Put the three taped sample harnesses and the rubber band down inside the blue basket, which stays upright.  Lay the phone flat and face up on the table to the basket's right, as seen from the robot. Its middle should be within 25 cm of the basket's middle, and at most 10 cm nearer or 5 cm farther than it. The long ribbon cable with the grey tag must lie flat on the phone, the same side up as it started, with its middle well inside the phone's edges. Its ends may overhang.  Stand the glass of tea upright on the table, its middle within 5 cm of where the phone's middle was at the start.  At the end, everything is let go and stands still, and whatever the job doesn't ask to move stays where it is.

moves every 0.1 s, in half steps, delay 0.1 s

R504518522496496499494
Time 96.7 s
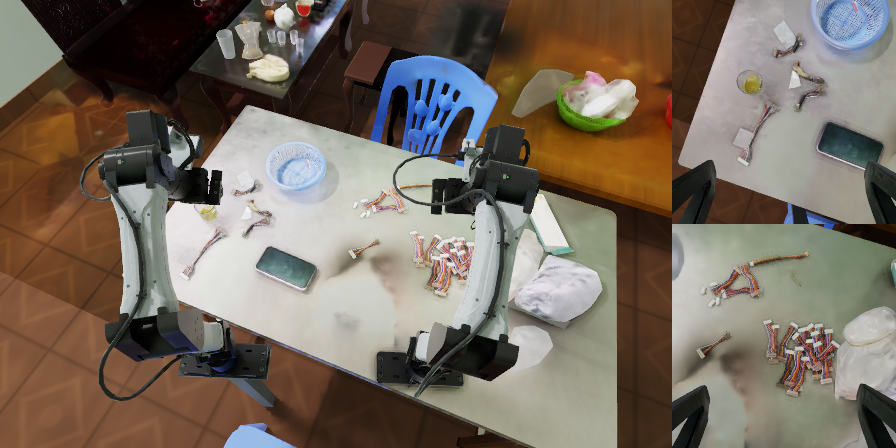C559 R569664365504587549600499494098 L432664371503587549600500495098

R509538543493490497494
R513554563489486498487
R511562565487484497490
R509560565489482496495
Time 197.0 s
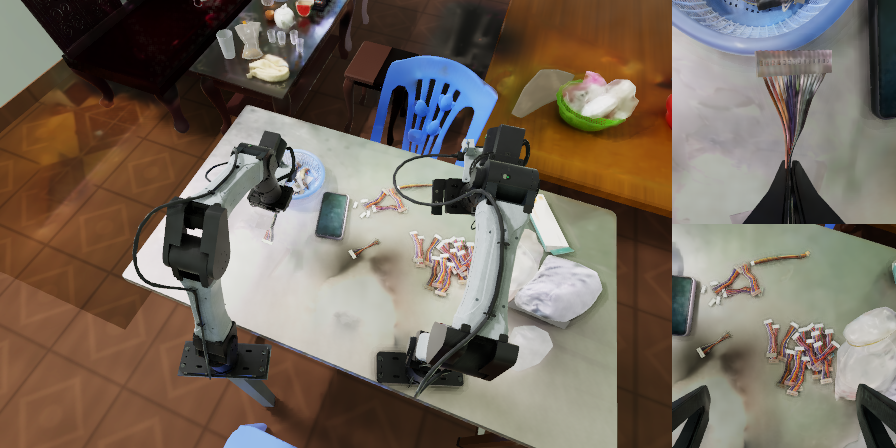C559 R569664365503587549600499495097 L467716394507599514594498467003

L570524524493480506500
L553526518493484506500
L551528518493482506500
L556526523495480505500
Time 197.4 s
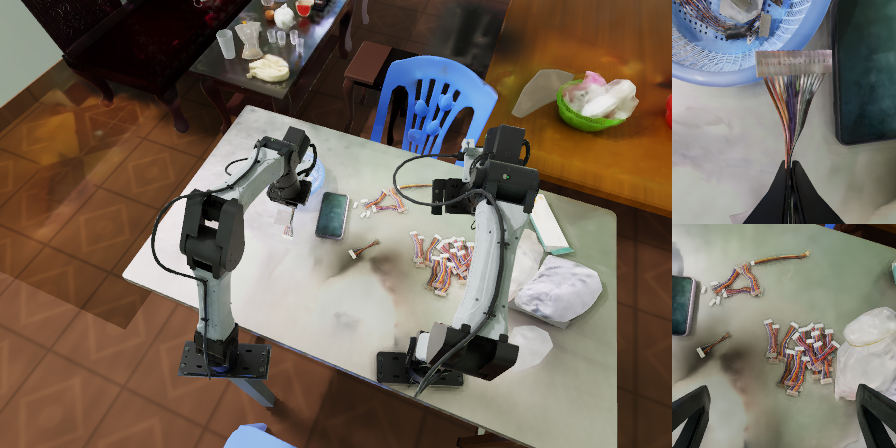C559 R569664365503587549600499495097 L479716397506599514596498472003

L569528529495480505500
L553530518493484506500
L551534520493482507500
L556534523495482507500
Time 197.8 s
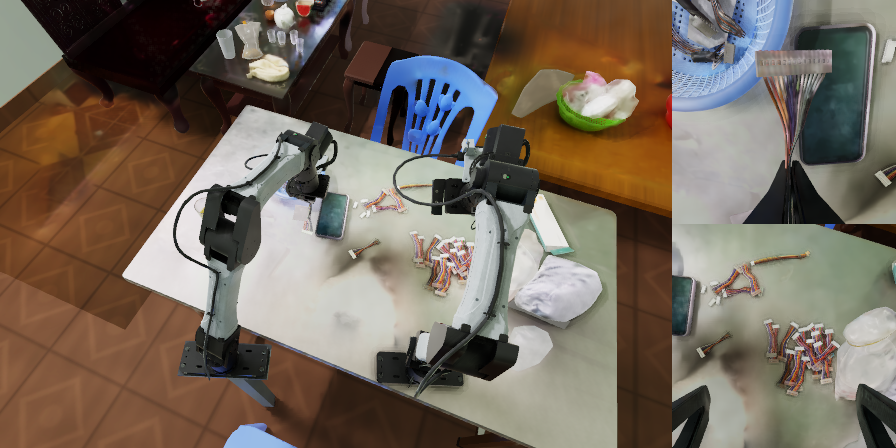C559 R569664365503587549600499495097 L490716401506599514597497478003

L569538529497482507500
L553538518495484507500
L540560516493484507500
L530574516495484507500
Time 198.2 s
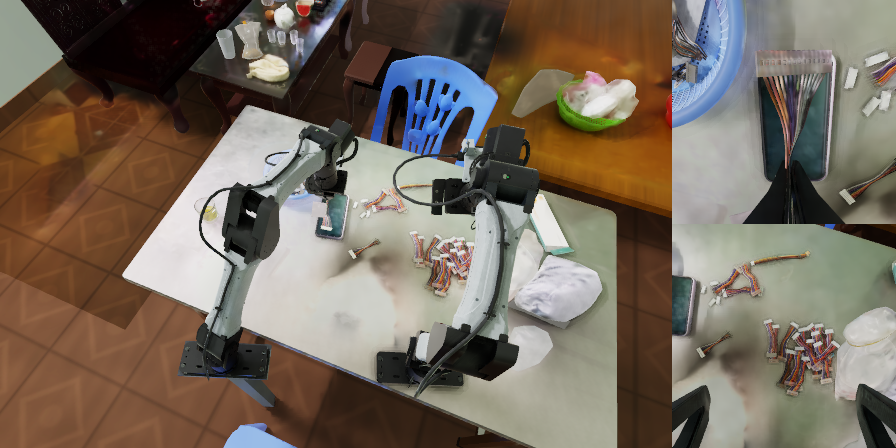C559 R569664365503587549600499495097 L501716405505599514599497483003

L525582513493486507500
L525580511495488507500
L519562510497490507500
L508556509497492507500
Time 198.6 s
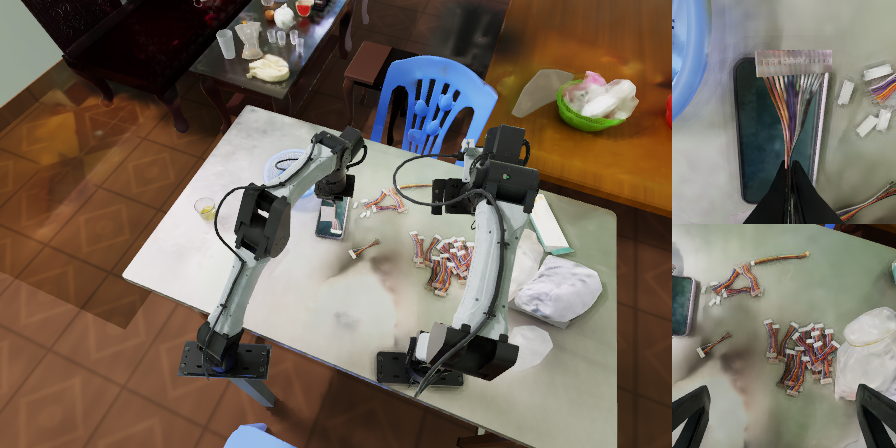C559 R569664365503587549600499495097 L506724406504599512599498488003

L499556506497494507500
L497558505497496507500
L492562500496498509500
L488570492492498512500
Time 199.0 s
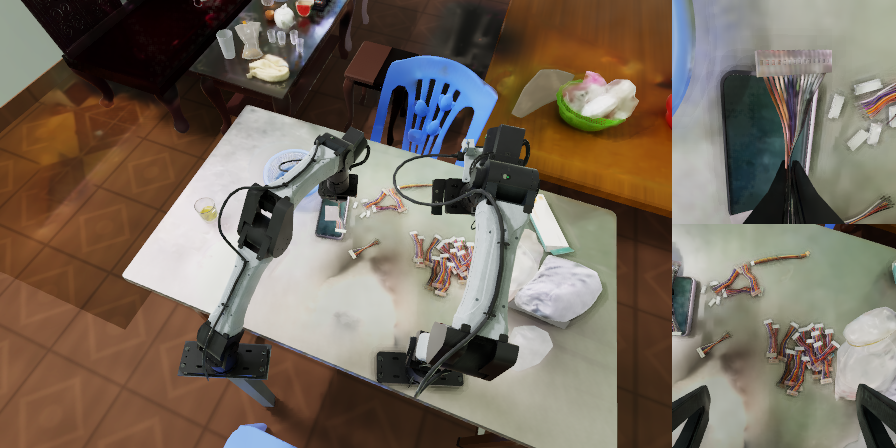C559 R569664365503587549600499495097 L508725408506599515599496490003

L486572491490498512500
L488572490492498512500
L487572488490498512500
L485566487490498512500
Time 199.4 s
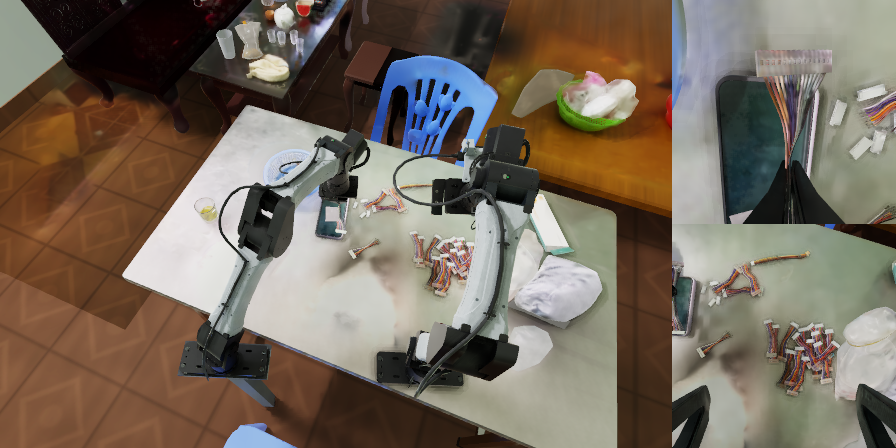C559 R569664365503587549600499495097 L509728409506599516599496490003

L487560488490498510500
L487556488492498510500
L487556488492498510500
L485554489492498510500
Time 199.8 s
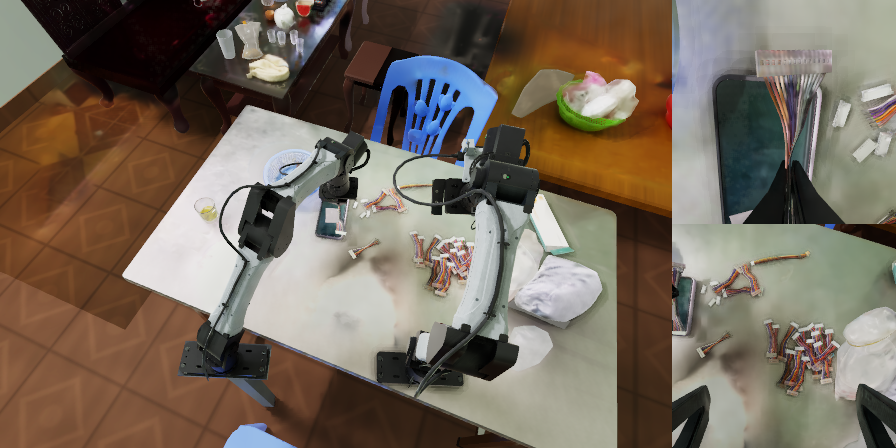C559 R569664365503587549600499495097 L509729408505599515599496490003

L487550488492498510500
L490544490492498510500
L493530493495498507500
L495514497
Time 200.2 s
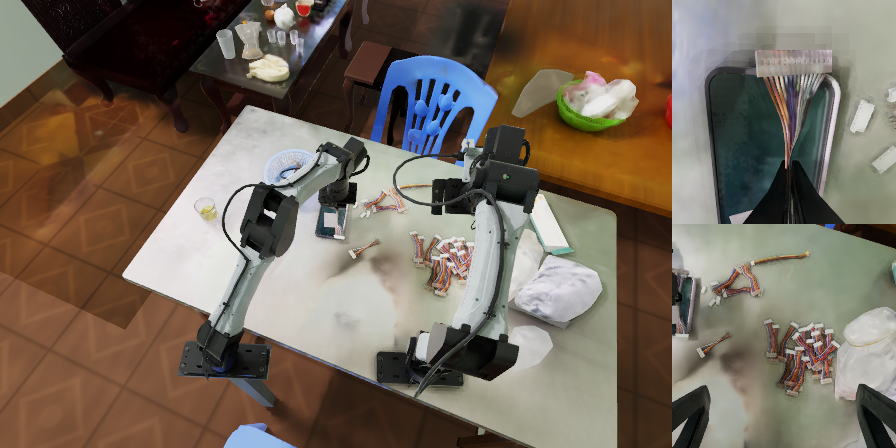C559 R569664365503587549600499495097 L507734407502599512600499491003

L496506499
L496506499
L496506499
L496506499
L496498499498500502514
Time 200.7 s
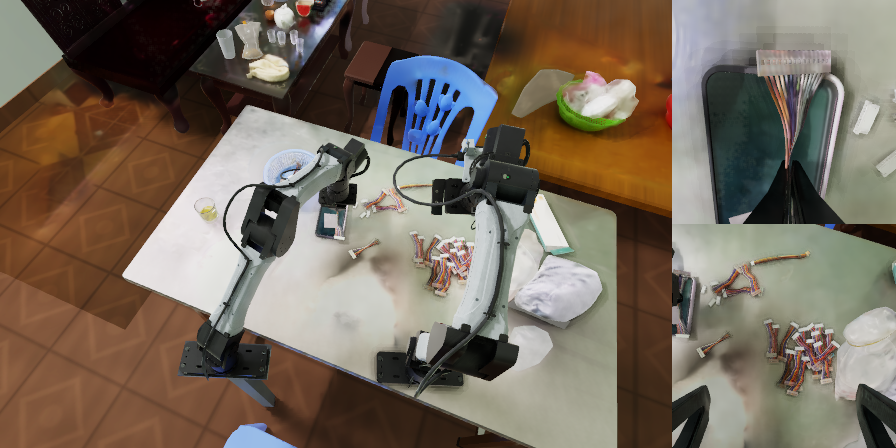C559 R569664365503587549600499495097 L507735407501599512600500491003

L496492499498500502513
L498470498500500500507
L502450502
L493416506
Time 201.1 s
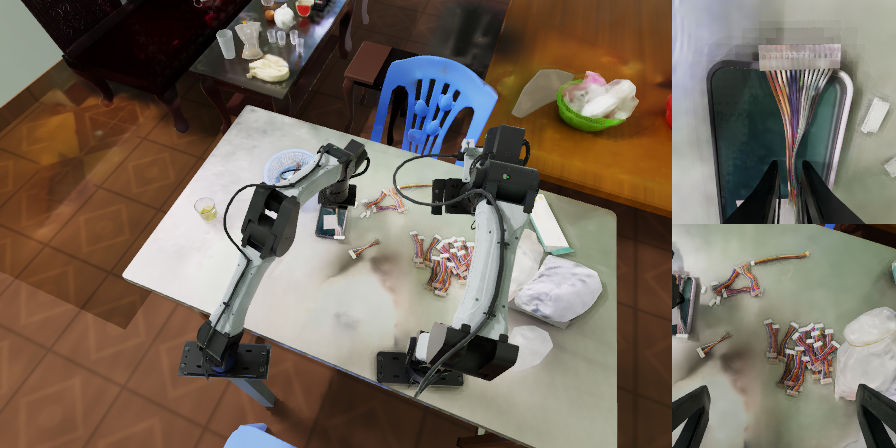C559 R569664365503587549600499495097 L506735406499599510600502491016

L489388515507500493500
L462402516509500492508
L442420516511502492508
L417430511509502492500
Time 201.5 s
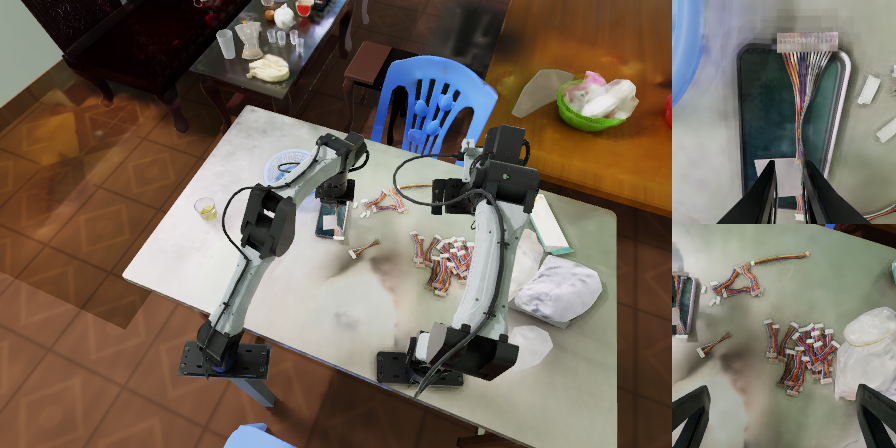C559 R569664365503587549600499495097 L503727404497600507600504492021

L437430513510504490500
L441430510512506489509
L438440505512508489509
L424442499510508490500
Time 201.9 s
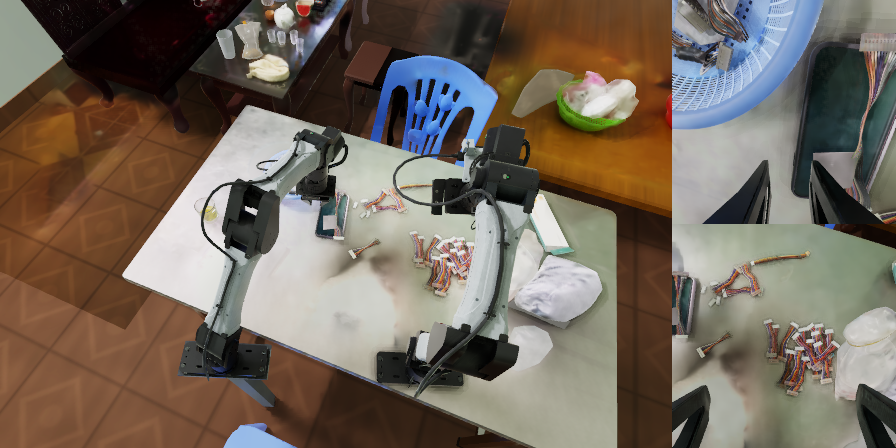C559 R569664365503587549600499495097 L490725405496600507600504493030

L440442506510508490500
L440442508510508490509
L438446505510508490509
L427446501510508490505
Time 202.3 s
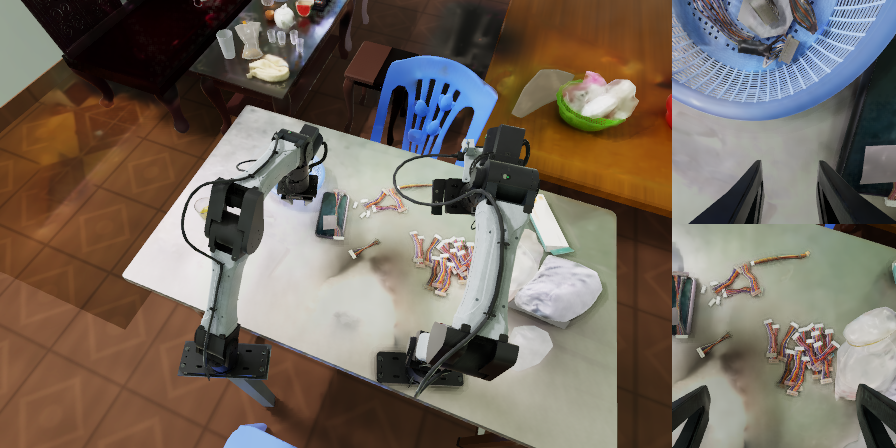C559 R569664365503587549600499495097 L478724404496600507600505493038

L442444506510508490500
L442444506512508489509
L440448504512510489509
L427450501510508490500
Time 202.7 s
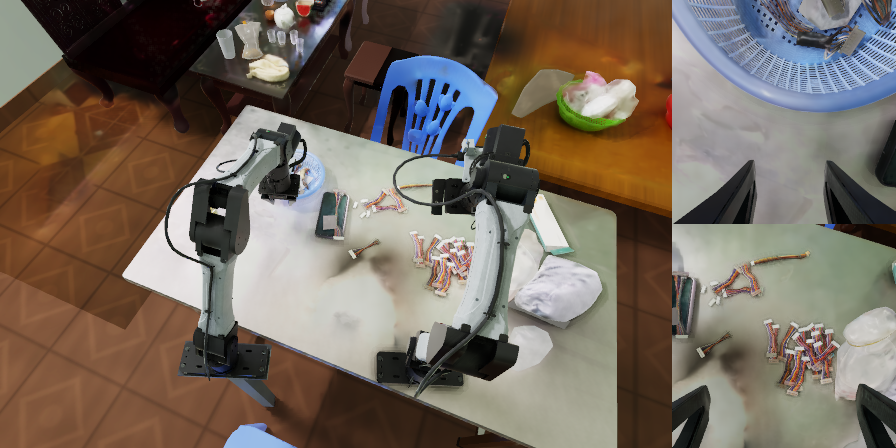C559 R569664365503587549600499495097 L467722404496600507600504493047

L442448506512508491500
L442448506512508491509
L440448504512510491509
L427448503512510491505
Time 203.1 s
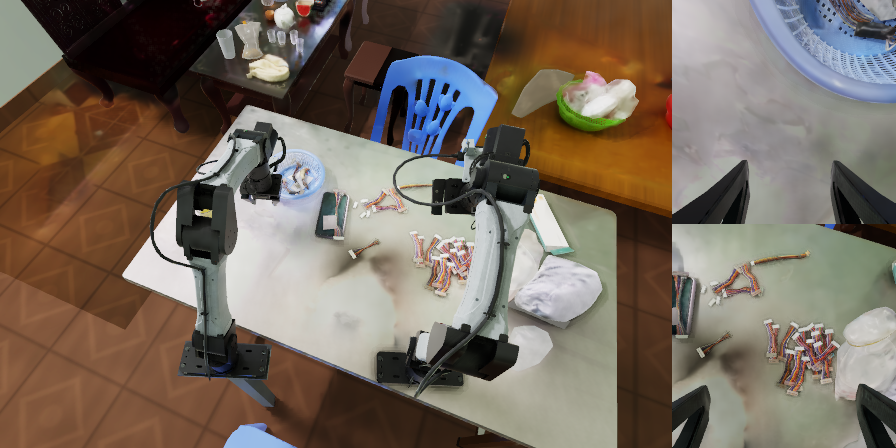C559 R569664365503587549600499495097 L455721403497600506600504494056

L442450506512508491500
L442450506512510491509
L440452504512510491509
L425450501513510493505
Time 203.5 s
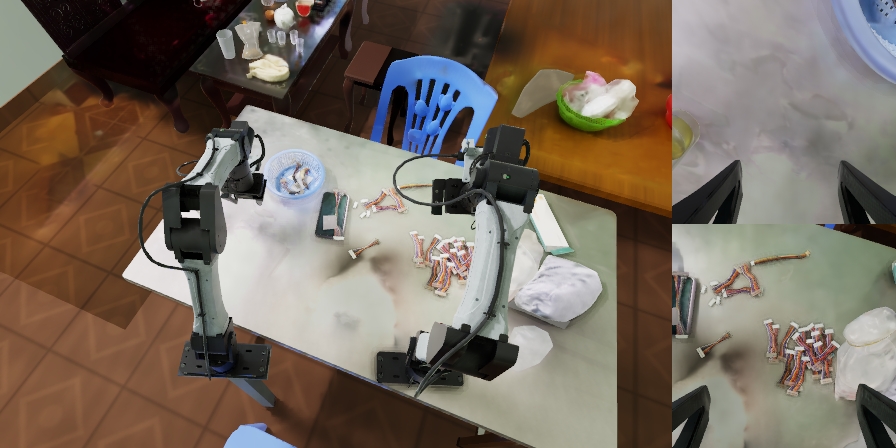C559 R569664365503587549600499495097 L443721403498600506600503493065

L443450502513508493500
L443450502513510493509
L439450500513510493509
L431450500513510493500
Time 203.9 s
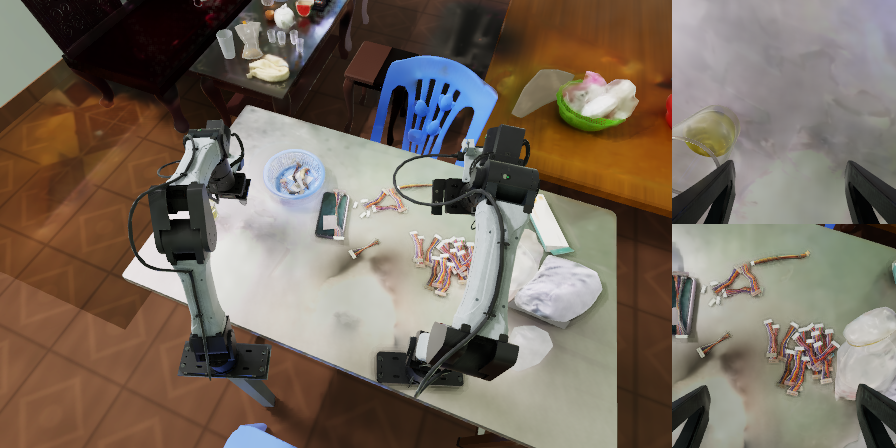C559 R569664365503587549600499495097 L432720402498600506600502493074

L442448504515508495500
L455454507515510495505
L466460511515510495505
L468464511515508495500
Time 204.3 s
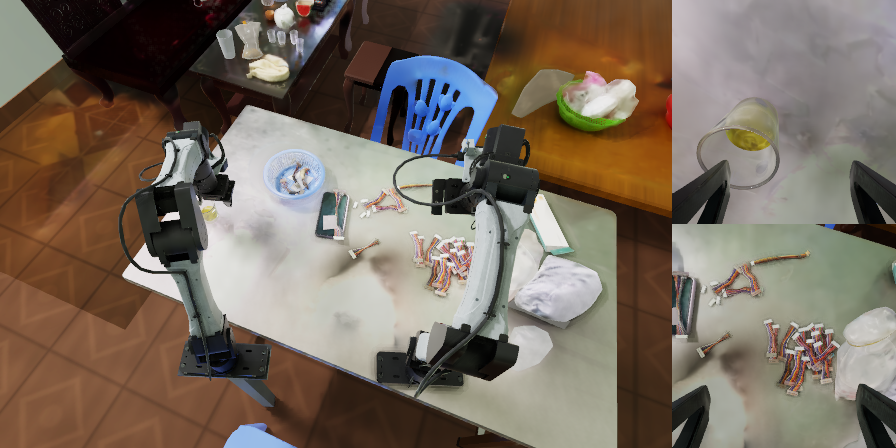C559 R569664365503587549600499495097 L422720401499600506600501493080

L472466512513508495500
L476468513513506495500
L480470514513506495500
L481472516513506495500
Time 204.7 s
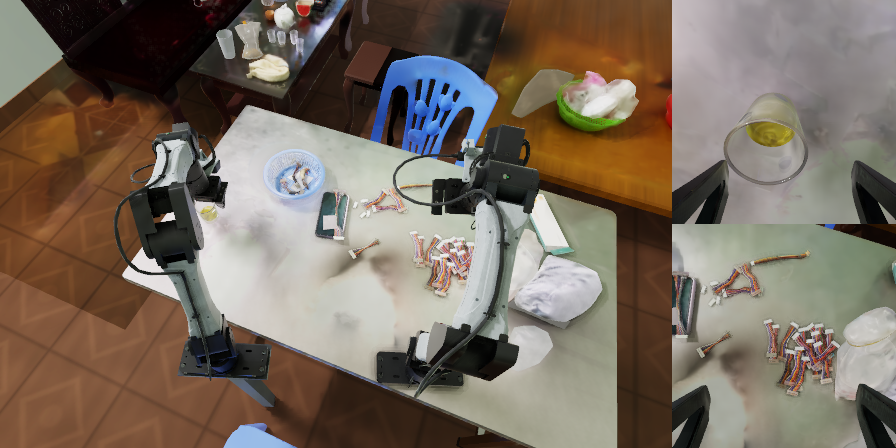C559 R569664365503587549600499495097 L417720400499600506600501492081

L481474516513506495500
L483476516513506495500
L485478515511506496500
L491478514511504496500
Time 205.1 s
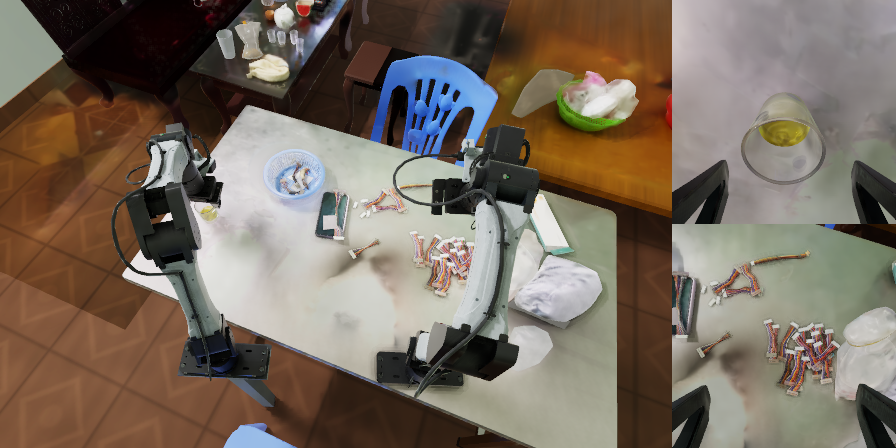C559 R569664365503587549600499495097 L414720400499600507600501492081

L495478515511504496500
L497478515511504494500
L497478513509504494500
L497478513509504494500
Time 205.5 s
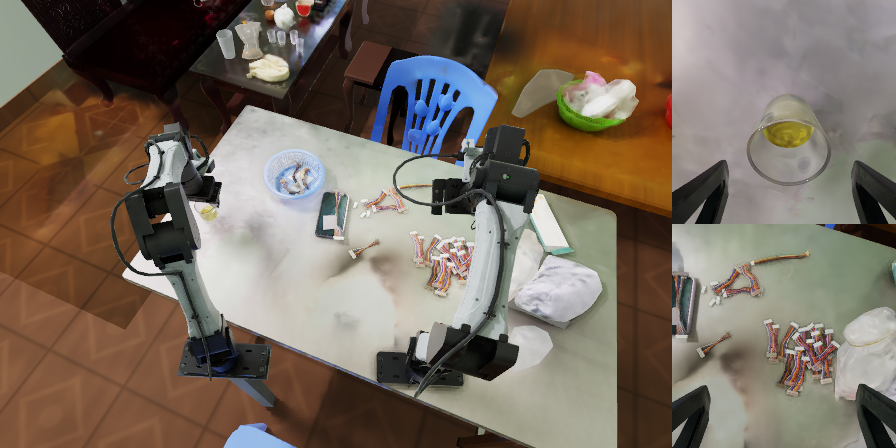C559 R569664365503587549600499495097 L413720400499600508600501491081

L499478513509504494500
L499478513509504496500
L500480512508502498500
L500484508
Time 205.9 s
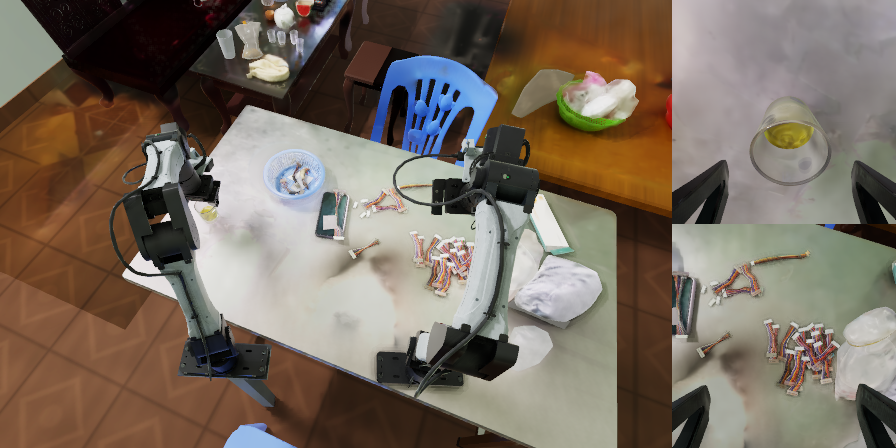C559 R569664365503587549600499495097 L413719401502600510599499490081

L499488506
L498490502
L498492500
L498492500
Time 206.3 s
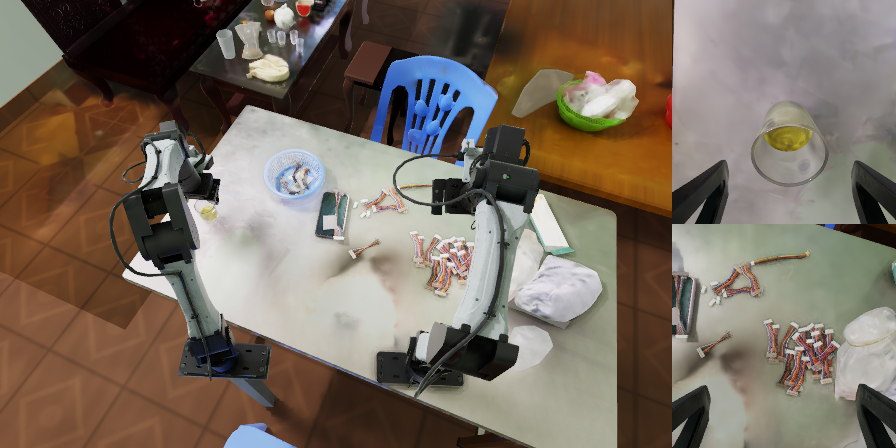C559 R569664365503587549600499495097 L413718402502599511599499490081

L498494500
L498494500
L500494500
L500494500
L500494500
L500494500
L500496500
L500498500
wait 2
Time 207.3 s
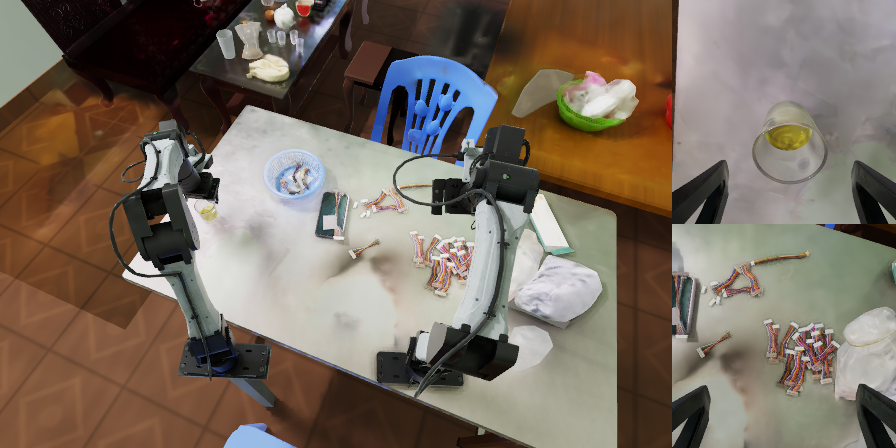C559 R569664365503587549600499495097 L413717402502599512599499490081

hold
L499520496
L498540492
L501558485
L504568479491500498500
L502564481491500498500
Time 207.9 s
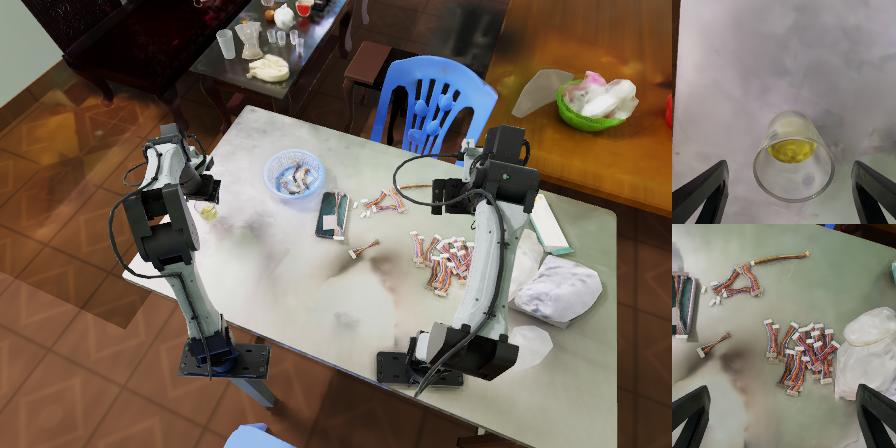C559 R569664365503587549600499495097 L413721403501599515599501490081

L503560483491500498500
L502554481489500498500
L502552481489500496500
L502546481489500496495
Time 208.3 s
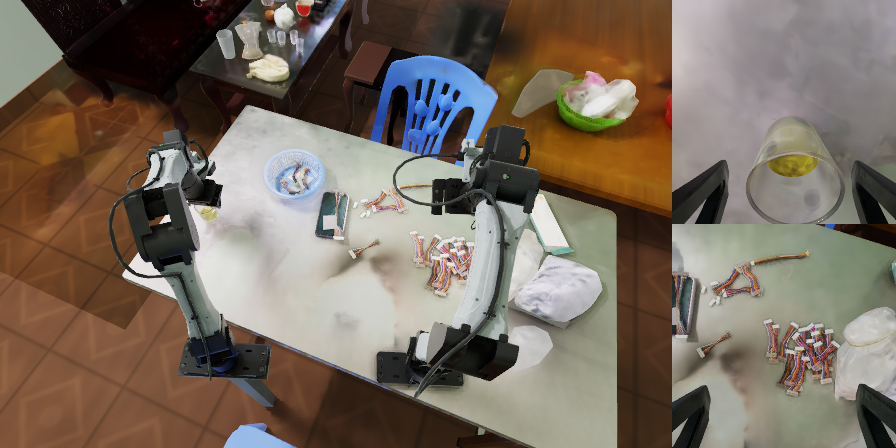C559 R569664365503587549600499495097 L413725403501599517599501490081

L502542481489500496495
L502542481487500497500
L502540481489500496500
L503540483489500496500
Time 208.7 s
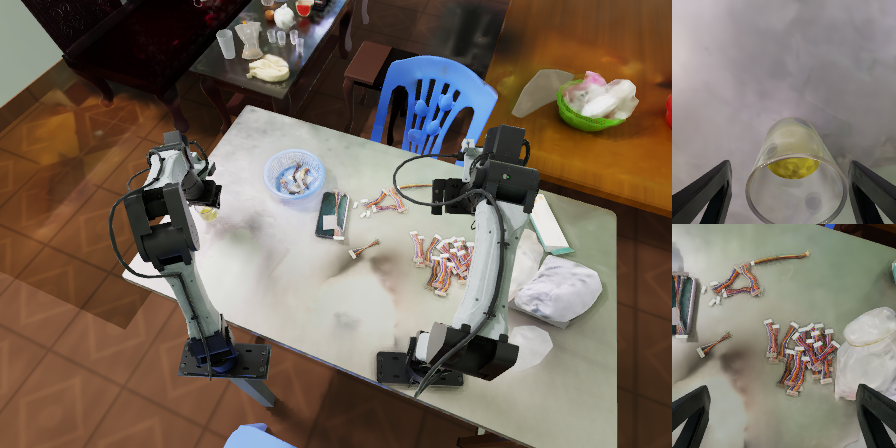C559 R569664365503587549600499495097 L413726403501599517599501490077

L503540483489500496500
L503536485489500498495
L504528489491500498495
L503518493494500499494
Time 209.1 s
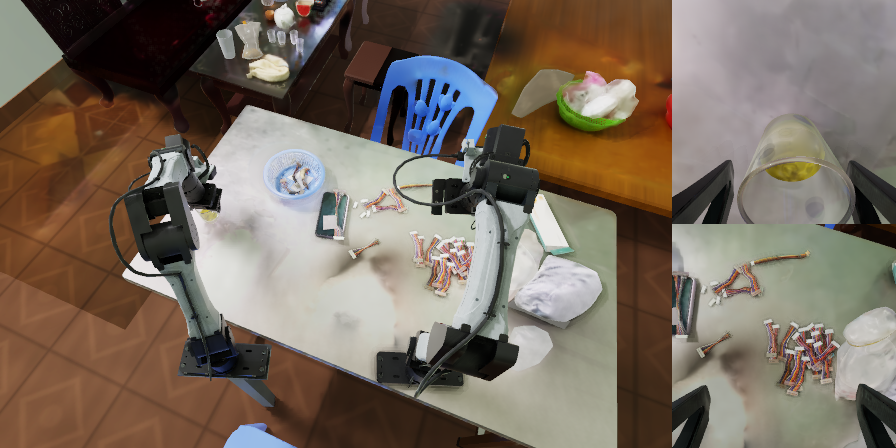C559 R569664365503587549600499495097 L413729402502599513599500490073

L500506498
hold
hold
hold
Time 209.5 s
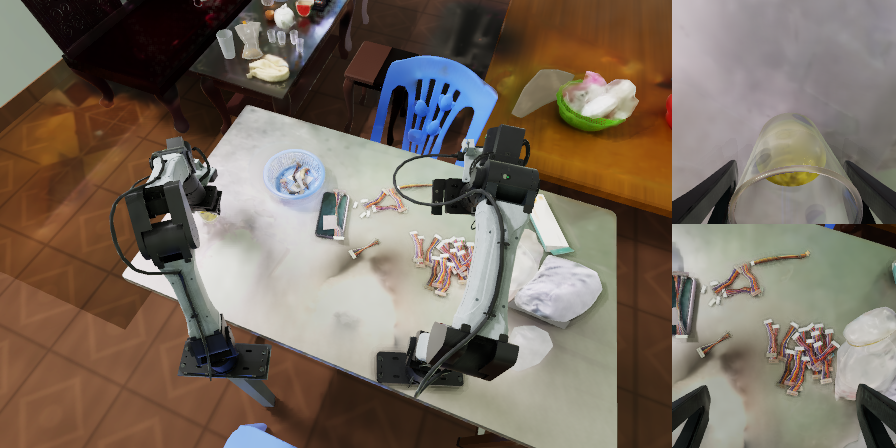C559 R569664365503587549600499495097 L413731401502599512599499490069

hold
L500500500500500500495
L500500500500500500495
L502500500500500500490
L502498500500500500490
L500500500500500500490
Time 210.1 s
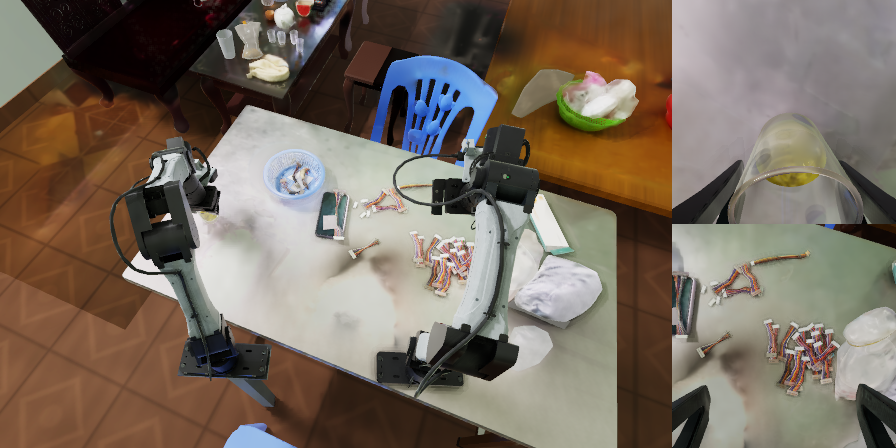C559 R569664365503587549600499495097 L413731401502599512599499490058

L502500500500500500490
L502500500500500500490
L502500500500500500495
L502500500500500500495
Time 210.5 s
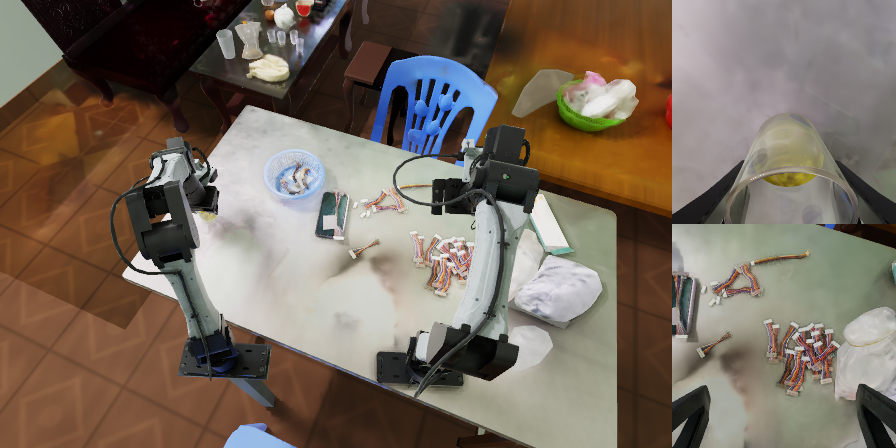C559 R569664365503587549600499495097 L413731401502599512599499490054

L500484500500500500495
L500470500500500500505
L499442504
L499416513506500501500
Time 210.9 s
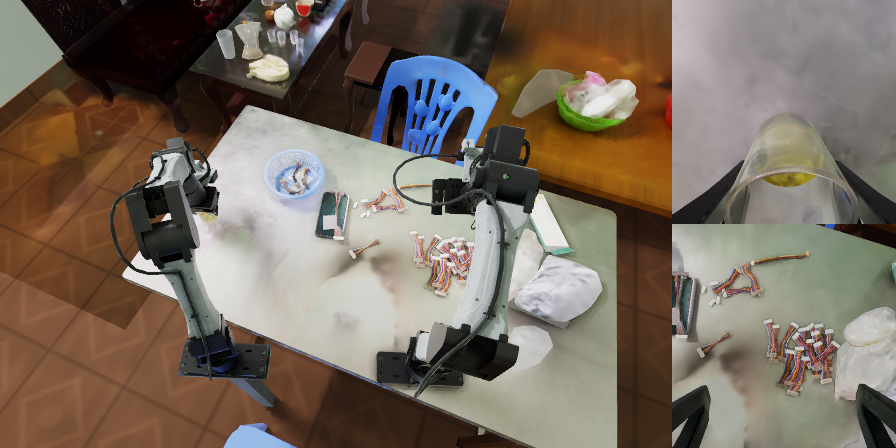C559 R569664365503587549600499495097 L414730399503600508599498490054

L493424526513500503500
L494442528515500503500
L495458517513500503500
L497460517511500504500
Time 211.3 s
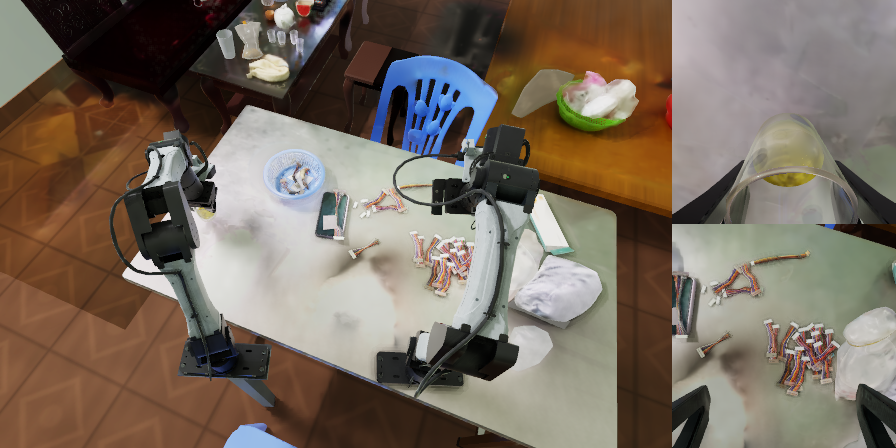C559 R569664365503587549600499495097 L413725399503600507599498490054

L497460517511500504500
L495460517513500503500
L495464515511500502500
L498470509509500502500
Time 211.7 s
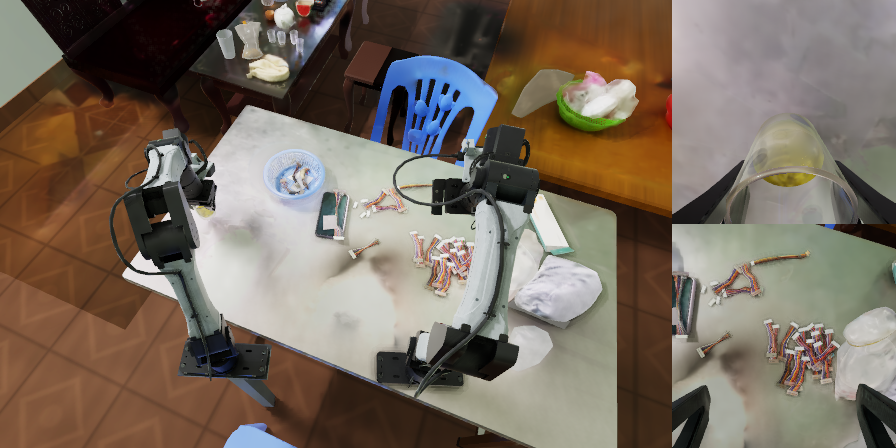C559 R569664365503587549600499495097 L413724400503600509599498490054

L500476508509500502500
L500486502
hold
L500504498
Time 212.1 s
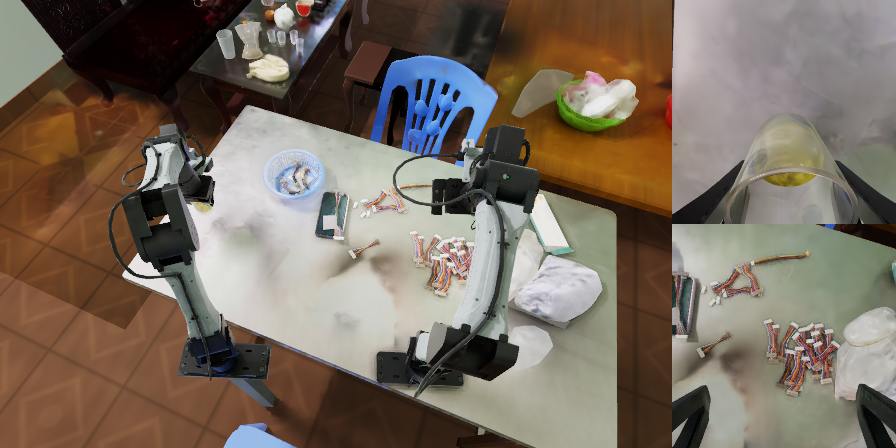C559 R569664365503587549600499495097 L413720401501599512599500490054

L502506498
L502506498
L502506498
L500506498
L502506498
L502506498
L502506498
L502506498
L500506498
L500506498
L500504498
L502504500
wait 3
L520500486
L539498473
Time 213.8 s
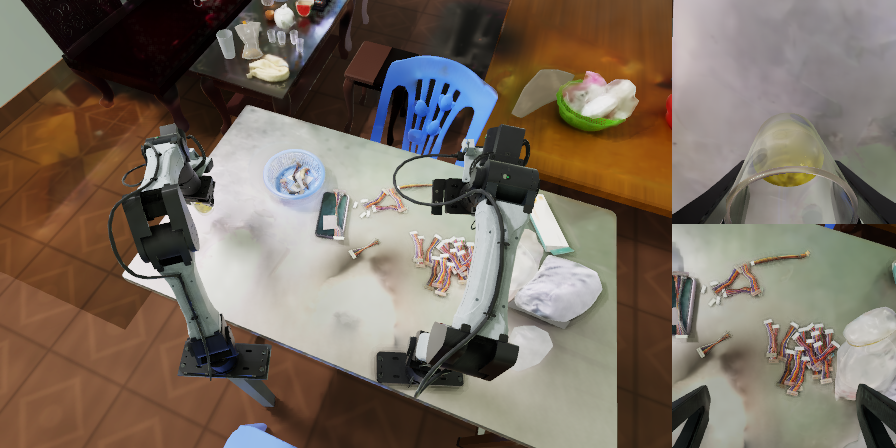C559 R569664365503587549600499495097 L413720401502599512600500490054

L559490457
L569478459
L562476463
L559482461502498502500
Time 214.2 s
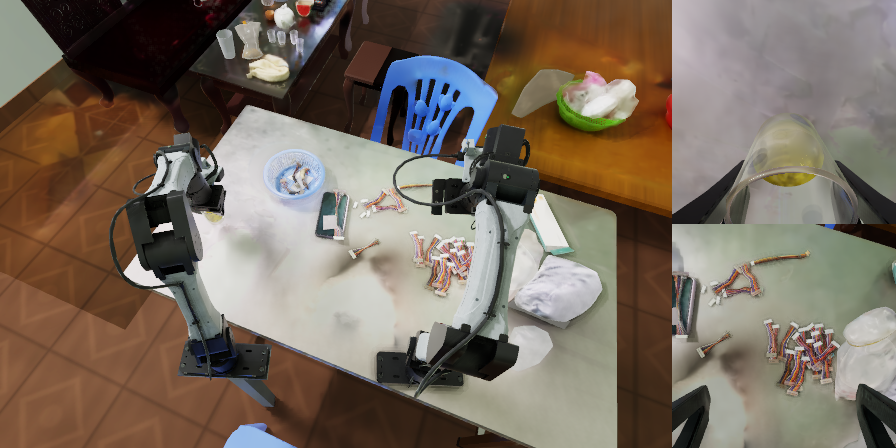C559 R569664365503587549600499495097 L422721394503599510599498489054

L562488456
L559490461
L561488461
L561488459505496503500
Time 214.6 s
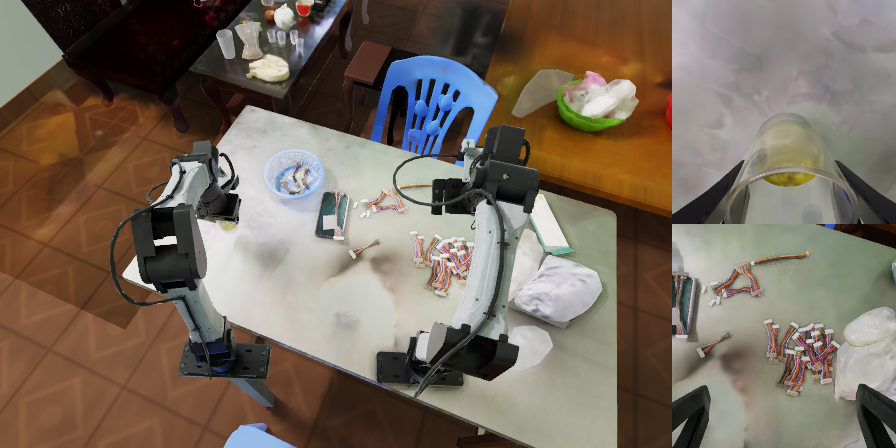C559 R569664365503587549600499495097 L433720386503599510599498488054

L559490459
L559492459
L561492459502494502500
L557494458
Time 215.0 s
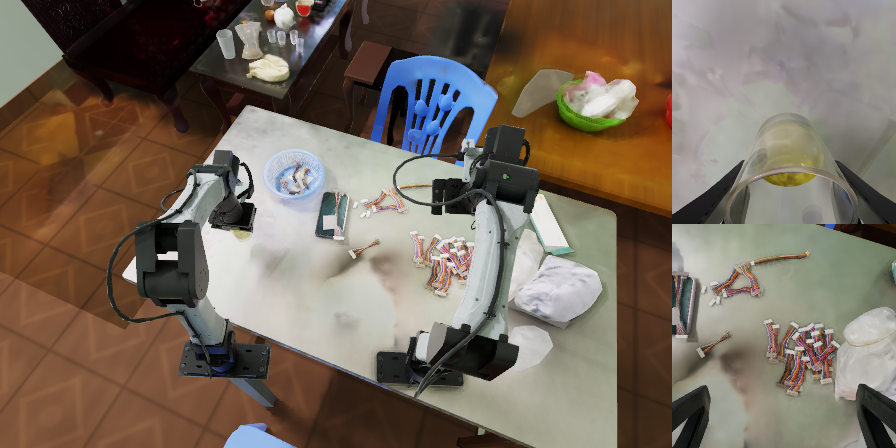C559 R569664365503587549600499495097 L444720379503599511599498487054

L557492460502494502500
L559494457502494502500
L557494460502494502500
L557498458502494502500
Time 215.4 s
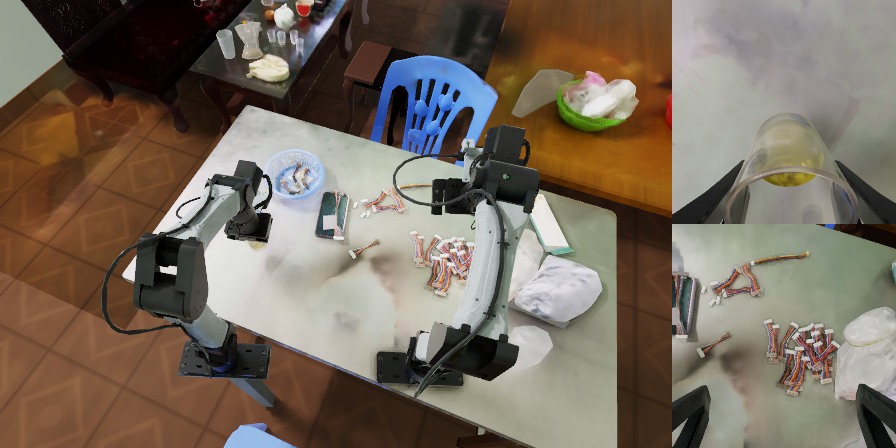C559 R569664365503587549600499495097 L455719372503599511599498486054

L558500455503492504500
L555502460503492504500
L544514468503492504500
L534526477503490504500
